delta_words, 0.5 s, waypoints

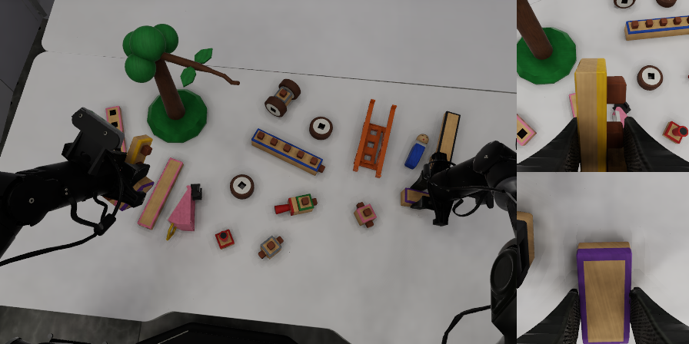R 336 844 256, -25 97 5, -14 1 -99, 31. L -199 629 244, 38 79 49, 81 -4 -58, 27. Camera 870, 0 94 35, 100 0 0

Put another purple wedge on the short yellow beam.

R left 4 up 4 away 1 ccw 1 close 11 L right 0 close 11
